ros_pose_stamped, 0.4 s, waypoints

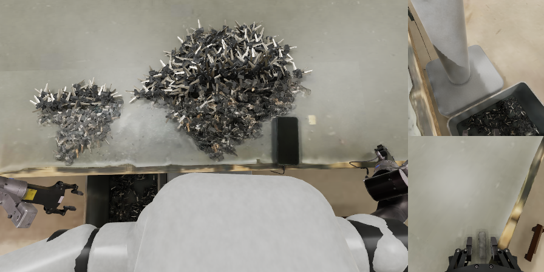R 159 -578 24, 33 -62 -71, -88 -47 -1, 29. L 53 425 61, -26 -57 -78, -91 42 0, 42. Camera 124 26 788, 15 -1 -99, -4 -100 0
right_pose: {position: {x: 0.1586, y: -0.5781, z: 0.0237}, orientation: {x: 0.793, y: -0.477, z: 0.326, w: 0.193}}
right_gripper: {position: 0.0289}
left_pose: {position: {x: 0.0526, y: 0.4248, z: 0.0614}, orientation: {x: 0.508, y: -0.795, z: 0.178, w: 0.280}}
left_gripper: {position: 0.0418}

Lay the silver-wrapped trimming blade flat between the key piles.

right_pose: {position: {x: 0.1572, y: -0.5792, z: 0.0113}, orientation: {x: 0.795, y: -0.476, z: 0.323, w: 0.195}}
right_gripper: {position: 0.0282}
left_pose: {position: {x: 0.0524, y: 0.4247, z: 0.0614}, orientation: {x: 0.508, y: -0.795, z: 0.179, w: 0.280}}
left_gripper: {position: 0.0420}
